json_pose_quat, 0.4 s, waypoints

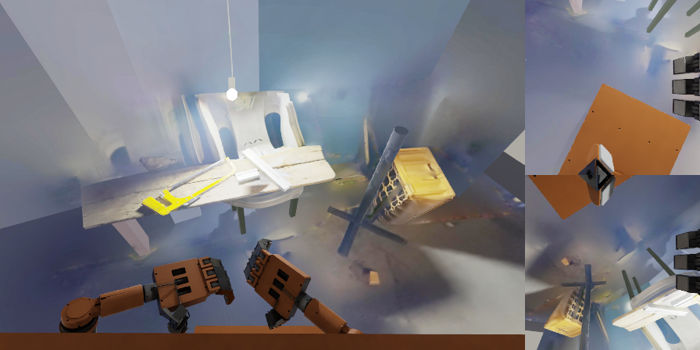R 347 -70 129, 11 -55 -83, -99 0 -13, 114, tips -129 -30 147, -227 -163 111, -203 -195 108, -176 -221 96. L 263 217 139, -35 39 -85, 88 -18 -44, 121, tips -132 38 143, -216 177 107, -192 209 104, -161 232 94. Base. Camera 84 -1 981, 66 0 -75, 0 -100 0
{"right": {"position": [0.347, -0.070, 0.129], "rotation": [0.158, 0.665, -0.688, 0.245], "gripper": 0.114, "thumb": [-0.129, -0.030, 0.147], "index": [-0.227, -0.163, 0.111], "middle": [-0.203, -0.195, 0.108], "ring": [-0.176, -0.221, 0.096]}, "left": {"position": [0.263, 0.217, 0.139], "rotation": [0.270, -0.767, -0.581, 0.025], "gripper": 0.121, "thumb": [-0.132, 0.038, 0.143], "index": [-0.216, 0.177, 0.107], "middle": [-0.192, 0.209, 0.104], "ring": [-0.161, 0.232, 0.094]}, "base": [0.000, 0.000, 0.000]}

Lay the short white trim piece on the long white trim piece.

{"right": {"position": [0.346, -0.071, 0.128], "index": [-0.227, -0.162, 0.111], "middle": [-0.203, -0.194, 0.109], "ring": [-0.175, -0.220, 0.096]}, "left": {"position": [0.263, 0.216, 0.139], "thumb": [-0.131, 0.038, 0.143], "ring": [-0.160, 0.232, 0.094]}, "base": [0.020, 0.003, 0.002]}
